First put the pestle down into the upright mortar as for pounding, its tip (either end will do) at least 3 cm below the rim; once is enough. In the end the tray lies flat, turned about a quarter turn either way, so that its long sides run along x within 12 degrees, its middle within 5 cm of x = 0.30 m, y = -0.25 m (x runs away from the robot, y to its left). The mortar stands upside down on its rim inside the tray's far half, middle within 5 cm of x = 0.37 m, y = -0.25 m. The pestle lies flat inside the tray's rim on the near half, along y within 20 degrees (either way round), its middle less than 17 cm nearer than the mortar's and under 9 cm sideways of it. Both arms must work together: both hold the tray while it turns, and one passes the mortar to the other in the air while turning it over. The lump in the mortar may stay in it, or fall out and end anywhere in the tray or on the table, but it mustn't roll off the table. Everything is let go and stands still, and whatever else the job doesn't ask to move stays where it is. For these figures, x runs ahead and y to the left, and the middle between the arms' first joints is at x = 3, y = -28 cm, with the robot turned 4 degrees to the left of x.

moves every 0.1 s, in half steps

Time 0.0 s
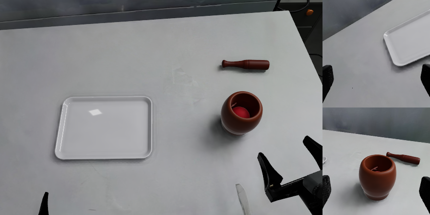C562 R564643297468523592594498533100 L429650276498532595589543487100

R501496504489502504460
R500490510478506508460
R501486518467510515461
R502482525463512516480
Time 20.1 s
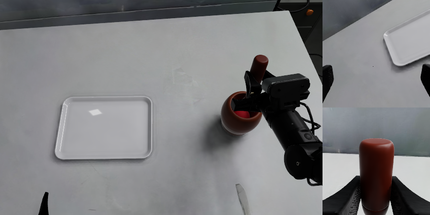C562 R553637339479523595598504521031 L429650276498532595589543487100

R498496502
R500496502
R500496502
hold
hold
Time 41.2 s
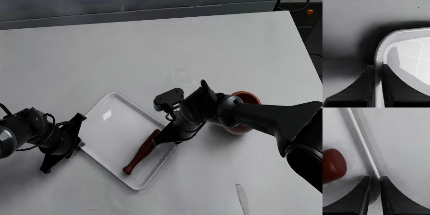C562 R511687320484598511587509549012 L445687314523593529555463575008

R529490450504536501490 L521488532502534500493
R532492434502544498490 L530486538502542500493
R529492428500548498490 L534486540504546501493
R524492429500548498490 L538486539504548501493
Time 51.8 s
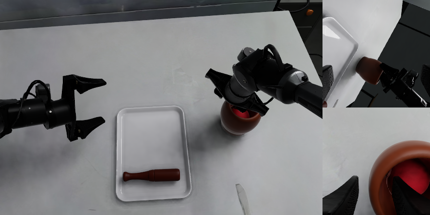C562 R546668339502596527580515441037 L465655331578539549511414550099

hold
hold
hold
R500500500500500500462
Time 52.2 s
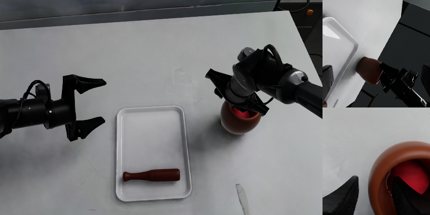C562 R546668339502596527580515441029 L465655331578539549511414550099

R500500500500500500462
R500500500500500498478
R500500500500500500480
R500500500500500500480
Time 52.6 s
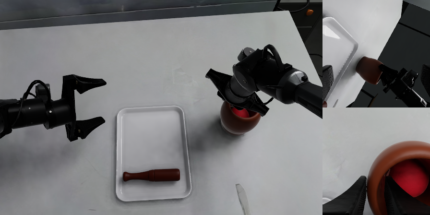C562 R546668339502596527579515441020 L465655331578539549511414550099

R500500500500500498480
hold
hold
R502480500
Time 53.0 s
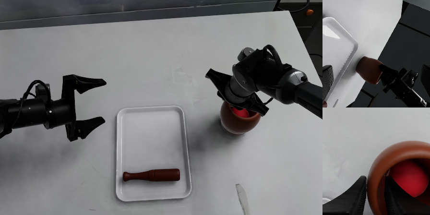C562 R546668339503596527579515441020 L465655331578539549511414550099

R502460500
R492432501505498505490
R481410503512498512490
R459418505524500524490
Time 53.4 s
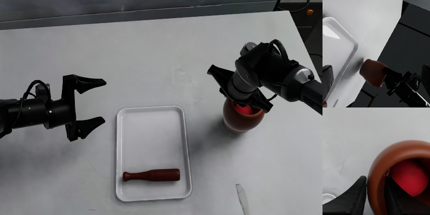C562 R546662338502596528580515442020 L465655331578539549511414550099

R440438504532500536490
R429454500535502543490
R425460497534502549490
R425456499534504551490
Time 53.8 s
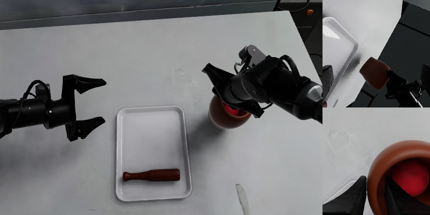C562 R537658337485589542575538445020 L465655331578539549511414550099

R425450499535502553490
R423448501535504555490
R423446501533504556490
R420444502531504558490
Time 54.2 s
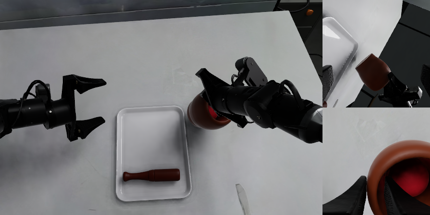C562 R529657335469579553564559451020 L465655331578539549511414550099

R420442504529504558490
R420442504528504560490
R422442507526504561490
R419444508523504565490
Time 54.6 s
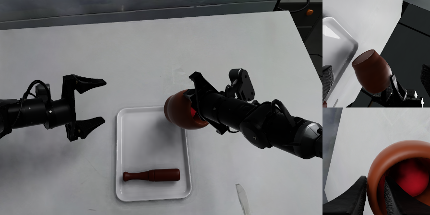C562 R516654334449560562542580457020 L465655331578539549511414550099

R415446508522500563490
R415446508522500563490
R421444509520500562490
R443446510516502549490
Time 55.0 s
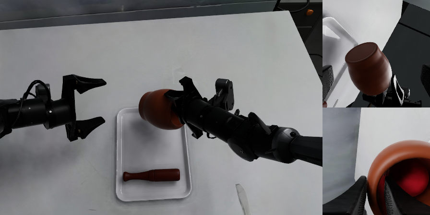C562 R506654333436543564523590462020 L465655331578539549511414550099

R454446510513504545490
R458448509513504543490
R458450507513504543490
R466448508512504539490
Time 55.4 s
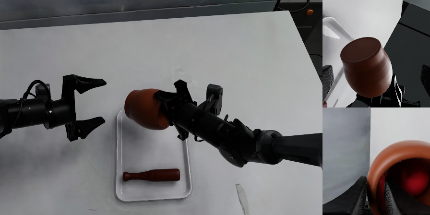C562 R499654333430531565508593464020 L465655331578539549511414550099

R472448507512504537490
R477448506510502534490
R479448506511502532490
R479450506511502532490
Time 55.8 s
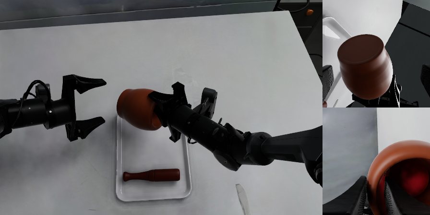C562 R495654332427523565498593464020 L465655331578539549511414550099

R479450504513502533490
R481450505511504530490
R486446508512504526490
R492446511510504522490
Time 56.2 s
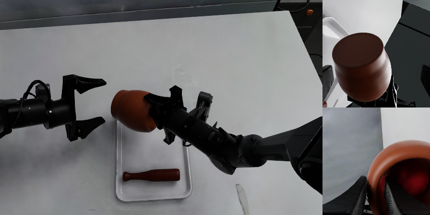C562 R492654331426518564492593465020 L465655331578539549511414550099

R496446511509504520490
R498448512509504518490
R498448512509504518490
R496448511511504518490
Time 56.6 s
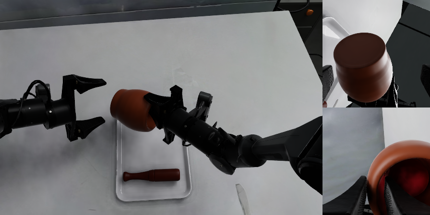C562 R492653331425516565490593466020 L465655331578539549511414550099

R496452510509504516490
R499462508506504511490
R499476504503502507490
R498488502
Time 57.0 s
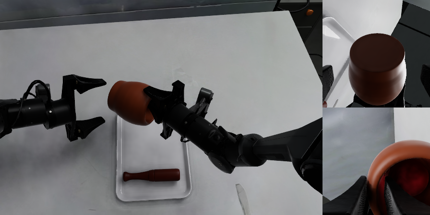C562 R492648333426509567484594469020 L465655331578539549511414550099

R498496500
hold
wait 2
L514508515501504496500
L523514528501506494500
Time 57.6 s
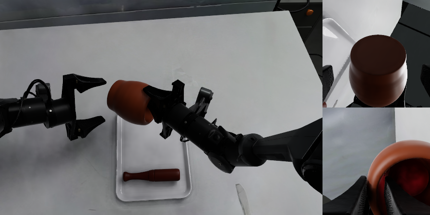C562 R492648333426509567483594469020 L465656332578538549511414550099

L526518535501506494500
L523514522503504496500
L522510516
L522510514
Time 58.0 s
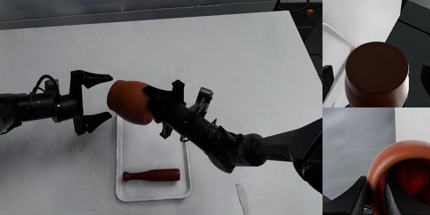C562 R492648333426509567483594469020 L469658336580536547509414550099

L524510514
L520512514
L516514515
L513514517
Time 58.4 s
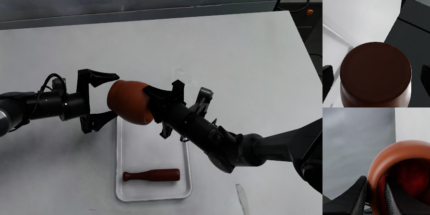C562 R492648333426509567483594469020 L472659337581535547509414550099

L511512516
L512512514502500502500
L506510511
L503508507
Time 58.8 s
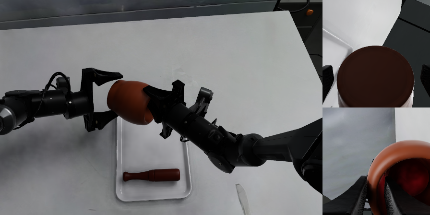C562 R492648333426509567483594469020 L474660338581535546509414549099

L501506504
L501506504
L501506504
L501506504
L499506504502498502460
L499504504500498500460
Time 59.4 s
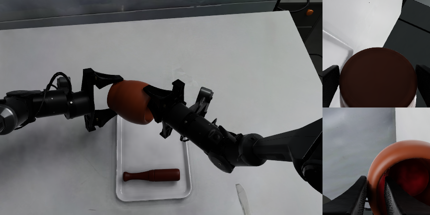C562 R492647333426509567483594469020 L474660339581536547510414549084

L500502502500500500460
L500502502500500500460
L500502502500500500460
L500500502500500500460
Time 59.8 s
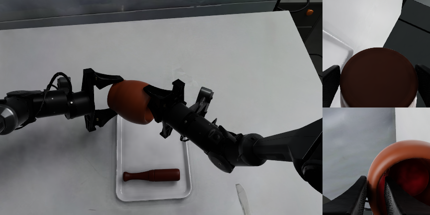C562 R492648333426509567483594469020 L474661339581536547510414549083

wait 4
R500502498500500500518
R500502498500500500518
R498502498502500498514
R500508498 L500494498
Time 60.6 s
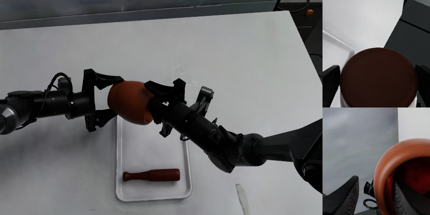C562 R492646333426507567482594470037 L474662339581536547510414550083

R498508498 L500494500
R498508498 L500494500
R498508498 L500494498
R522506477 L500496498
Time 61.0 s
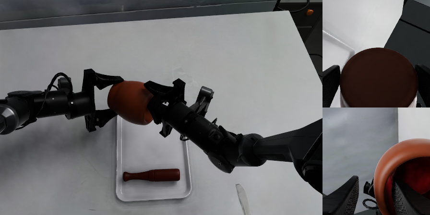C562 R492646333426507567482594471037 L474662339581536547510414550083

R544504459 L500496498
R541504464 L500496498
R553496475498504500500 L502494498
R569490479498508500500 L505494497
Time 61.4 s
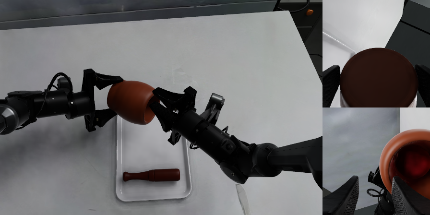C562 R498643327426505567481594472037 L474662339580537547510414550083

R581488478498510500500 L503494496
R588488483498512500500 L503492496504502503490
R590488485498514500500 L503490496505502507490
R590488485498516500500 L502492498506504511490
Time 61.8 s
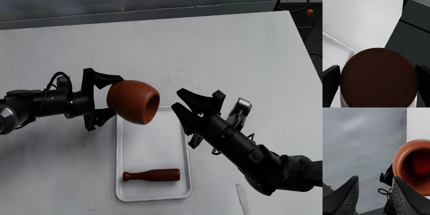C562 R510638324430502571478594475037 L474661339580537547512413548083

R589492481498516500540 L502496500509504518490
R589498477498516500540 L502496502510504522490
R580506481496514497540 L501494506510502522490
R554514491496510497528 L503494507515502529490
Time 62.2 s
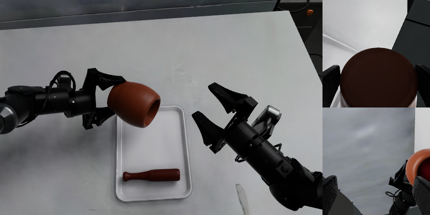C562 R524633319435498576473594480090 L474660338577544546524413542083

R527518499495506495515 L503494507518504536490
R512520500493502495500 L505494507521504540490
R508518499495502495500 L507494507523504543490
R508522501493502495500 L507496507523504543490
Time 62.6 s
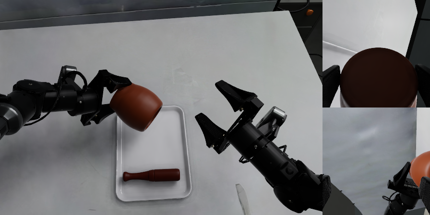C562 R526633319436497577472594480099 L476659338569554548544416531083

R508524501493502495500 L507498507525504543490
R508522501493502495500 L509498508525506541490
R504516501494502497500 L509500508527506541490
R502512500 L511502506527506541490
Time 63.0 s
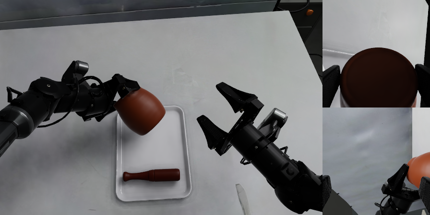C562 R527635319437500577474594478099 L479659337561562550564425516083

R500506500 L511504504530506540490
R500504500 L511502504532508538490
L511500504534508538490
L513494504536510537490
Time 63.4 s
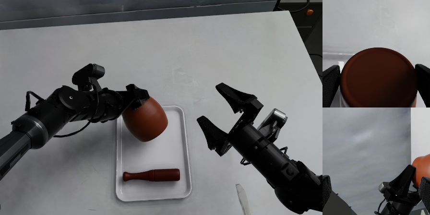C562 R527636319437501577474594478099 L484660334553566554579438499083

L515490507539510535490
L515484507541512532490
L515480507544512530490
L517478505546514528490
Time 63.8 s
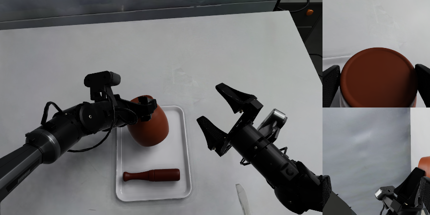C562 R527636319437501578474594478099 L488661331548565559587454481083

L517476505548516527490
L519476505548516525490
L519476507551518523490
L519476507553520523490
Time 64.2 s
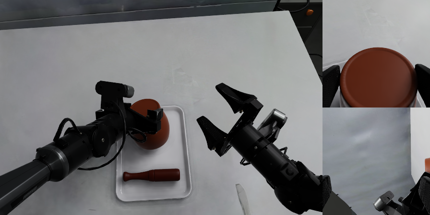C562 R527636319437501578474594478099 L491661328546560565589471464083

L519478505553524521490
L520480503552524517490
L520482501550526515490
L518486503541520509490
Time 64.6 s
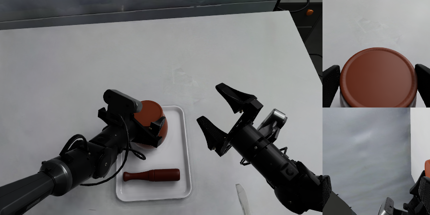C562 R527636319437501578474594478099 L493661326549552570584491447083

L515490509530514503490
L514494511523510498490
L512498510521508498490
L513502508519508497490
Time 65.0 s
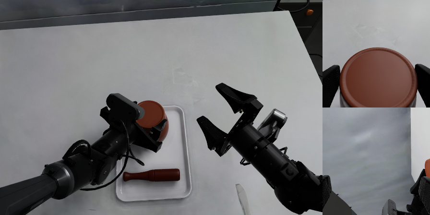C562 R527636319437501578474594478099 L494662326552548571582497442083

L509504508516506499490
L507504505513504498490
L507502505510504500490
L505502505508504499490
